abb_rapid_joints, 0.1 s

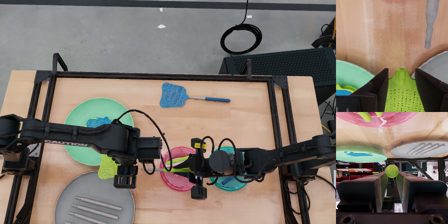R joints 5 87 31 24 4 4, -20 -61 120, 0 87 -49, -100 1 1, 12. L joints 1 111 91 -67 0 2, 2 86 118, 0 -5 -100, -100 2 0, 29. Camera -189 -28 1021, 37 0 -93, 2 -100 1
T_ROB_R: MoveAbsJ [4.5,87.2,31.5,24.2,3.8,4.1], vmax, fine, tool0;
T_ROB_R: g_MoveTo 12.2;
T_ROB_L: MoveAbsJ [1.1,111.0,90.5,-66.8,-0.4,2.1], vmax, fine, tool0;
T_ROB_L: g_MoveTo 28.5;

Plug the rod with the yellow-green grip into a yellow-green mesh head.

T_ROB_R: MoveAbsJ [4.5,87.5,31.8,24.3,3.7,4.0], vmax, fine, tool0;
T_ROB_R: g_MoveTo 0.0;
T_ROB_L: MoveAbsJ [-2.1,113.4,95.6,-69.7,-0.2,-1.3], vmax, fine, tool0;
T_ROB_L: g_MoveTo 0.0;
